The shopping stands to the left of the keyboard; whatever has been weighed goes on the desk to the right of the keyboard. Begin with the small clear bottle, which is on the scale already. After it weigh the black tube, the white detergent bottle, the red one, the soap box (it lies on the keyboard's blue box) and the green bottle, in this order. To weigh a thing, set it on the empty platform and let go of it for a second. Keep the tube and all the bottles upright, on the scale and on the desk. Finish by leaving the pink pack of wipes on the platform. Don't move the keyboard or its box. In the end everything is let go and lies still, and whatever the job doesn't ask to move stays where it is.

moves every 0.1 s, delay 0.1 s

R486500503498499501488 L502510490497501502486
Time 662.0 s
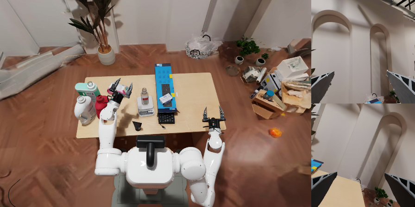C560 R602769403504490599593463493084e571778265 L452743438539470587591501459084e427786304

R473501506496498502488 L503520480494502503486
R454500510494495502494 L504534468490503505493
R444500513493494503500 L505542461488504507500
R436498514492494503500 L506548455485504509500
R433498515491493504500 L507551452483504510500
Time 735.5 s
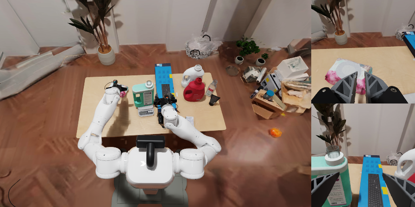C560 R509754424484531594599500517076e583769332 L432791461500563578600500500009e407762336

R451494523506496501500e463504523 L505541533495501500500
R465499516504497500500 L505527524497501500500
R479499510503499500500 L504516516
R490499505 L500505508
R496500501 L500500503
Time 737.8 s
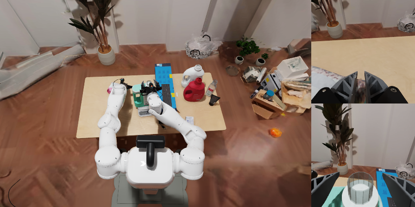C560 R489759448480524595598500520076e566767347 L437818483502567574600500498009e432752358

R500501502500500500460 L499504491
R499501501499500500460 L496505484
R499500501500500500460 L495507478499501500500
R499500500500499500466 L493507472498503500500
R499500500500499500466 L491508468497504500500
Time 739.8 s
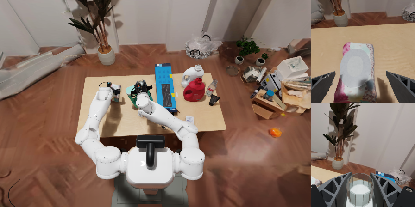C560 R475755445485527595595478522035e553763353 L416805458500577564600500499082e403756339

R501471503504501502490 L498497500e493490501
R503474503504501502490 L496500499
R502477502505501503490 L498500500
R501480501504501503490
R502481501504501502490
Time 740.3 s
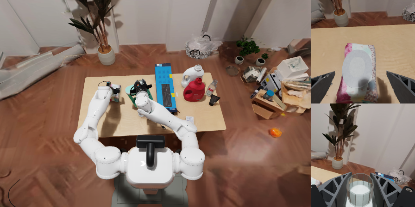C560 R475753445484527595595478522035e552762354 L416804458501577564600500499082e401754339

R502482502504501502490
R502482502504501502490
R501486501503501501490
R500491500
R500495500
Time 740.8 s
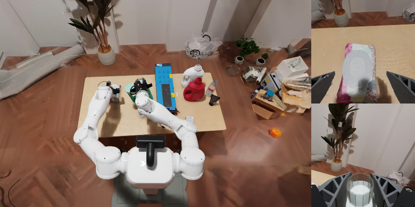C560 R475749445485524596596479520035e551762354 L416804458501577564600500499082e401754339

R501497501
R501498501
hold
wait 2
R501499500
R502497500
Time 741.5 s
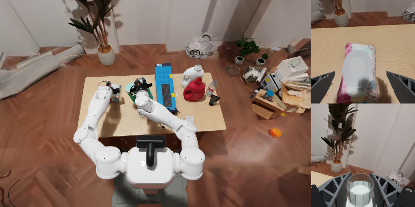C560 R475748445485524596596479520035e551762354 L416804458501577564600500499082e401754339

R507494499
R511493499500501501490
R517493500500503501490
R520494499e515494503
R526495498499503500490e521493502
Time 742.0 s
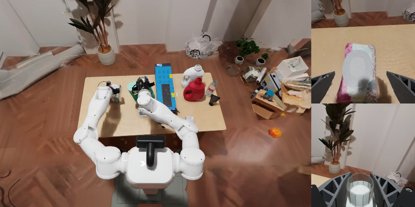C560 R480744445487523596596479518035e554761354 L416804458501577564600500499082e401754339

R530492498500504499490
R535492498500504499490
R539494498500504500490
R548499498500505500490
R554500497500506500490
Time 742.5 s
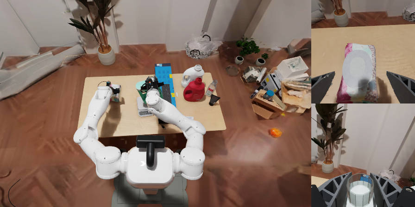C560 R500740443494523597597479511035e568760351 L416804458501577564600500499082e401754339

R557502497499507500490e539496485
R556502497499507500490e540493484
R555501497500506500490
R556501497500506500490
R553503497499506500490
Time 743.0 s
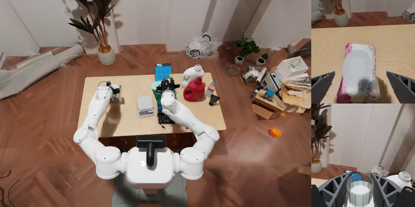C560 R526740442504523597598479501035e584758343 L416804458501577564600500499082e401754339

R551503497499506500490
R548501497500506500490
R546501498500506500490
R542503498499505500490
R539504498499504500490e523485480
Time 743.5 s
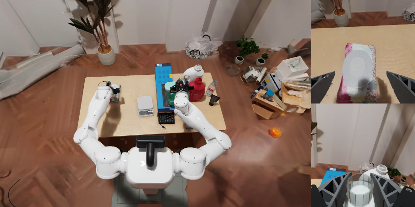C560 R551740440513523596597479492035e598754331 L416804458501577564600500499082e401754339

R536506498500504500490e520486480
R534507498500505500490
R531511498499504500490
R529513499500503500490
R527518499500504500490
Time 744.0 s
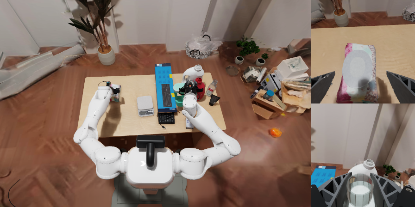C560 R564744439517523596597480487035e606749323 L416804458501577564600500499082e401754339

R527520500499504499490
R524522500499503499490
R522522500500504500490
R519523500500503500490
R516524499
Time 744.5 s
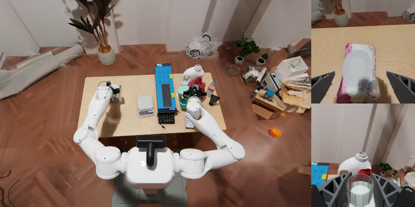C560 R574754438521523595597480483035e609747316 L416804458501577564600500499082e401754339

R516521499499502499490
R516518499499503500490e500504493
R517515499500502502490e502502491
R518513499501502504490
R523508499501502505490
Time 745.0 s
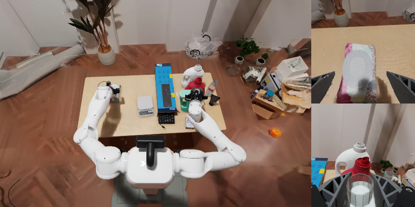C560 R578763437521524595597483483035e611746312 L416804458501577564600500499082e401754339

R526507499501502506490
R527508498501502507490
R527509497500502507490
R524509497500501506490
R521509498500501505490
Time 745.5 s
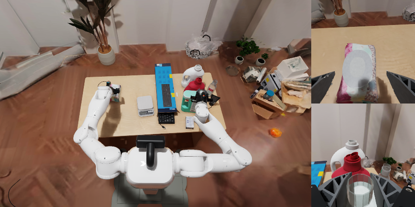C560 R588766436518524595598496482035e614740307 L416804458501577564600500499082e401754339

R518508498500502503490
R515507498499502502490
R511506498499501501540
R509505498499501500540
R507510497497501500534
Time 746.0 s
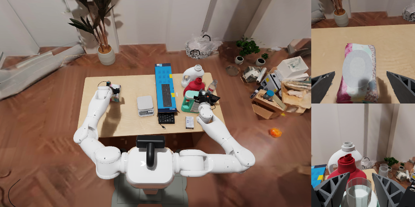C560 R591764436518521596598500482051e615737305 L416804458501577564600500499082e401754339

R504518495495501501515
R505518496495501501500
R505518496495501500500
R504513497497501500500
R503508498
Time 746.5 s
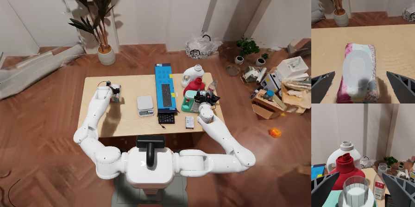C560 R592766436518523596598500481075e615736304 L416804458501577564600500499082e401754339

R502505499
R501503499
hold
hold
hold
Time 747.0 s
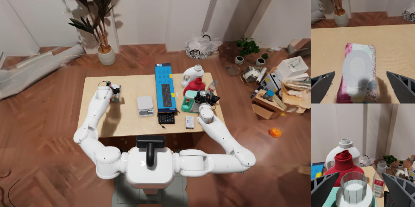C560 R593768435519524595598500481075e616735304 L416804458501577564600500499082e402753340

hold
R499494497 L499507502497500500500
R498487493 L498515504494501500500
R492478488 L499523508492502500500
R488474484 L498527511491502501500
R481471480 L499526512493501501500
R476470477 L500522513497501500500e522487524
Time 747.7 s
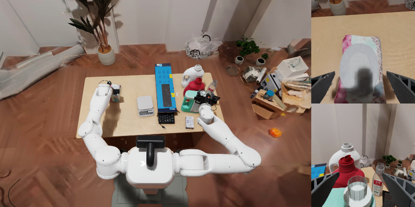C560 R589758428520524595598500480075e617724302 L415816462502584554600500497082e409750349

R474474479 L500517511e518489518
R476477482 L498513508
R482483487 L499510505
R487487492 L500508502
R494493496 L500506500
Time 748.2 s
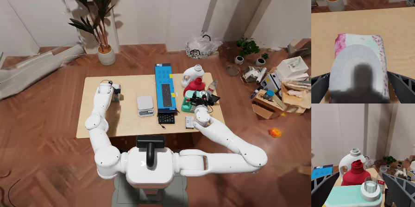C560 R580749420519524595598500480075e618713301 L415822466503584554600499496084e417746356

R497496499 L500504500
R498499500 L500503499499500501460
R498499500 L500503499499500501460
R498499500 L500503499499500501460
L501502499499500501460
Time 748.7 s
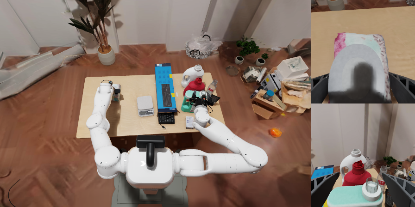C560 R579748420519524595598500480075e618713300 L415822467502584554600499496078e418746357

L501502499499500500460
L501502499500500500460
L500502499
L500502499
L500502499
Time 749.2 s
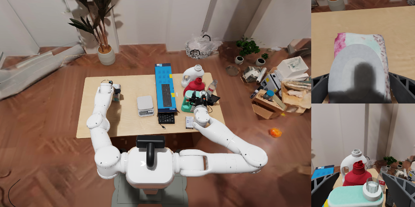C560 R579748420519524595598500481075e618713301 L415822467502584554600500496078e418746357

L500502499
L500496499
L500491499
L500479500
L500468503
L501469506
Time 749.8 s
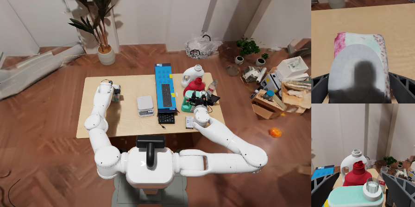C560 R579748420519524595598500481075e618713301 L415818465501586551600501497078e415746355

L501475507
L500483506e496491502
L500487506e497492502
L498490505
L499491506
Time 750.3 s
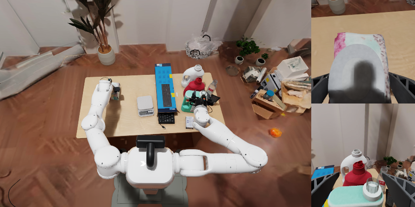C560 R579748420519524595598500481075e618713301 L415814465502586552600500496078e412744354

L500491506
L500491506
L501493504
L500496503
L500498502
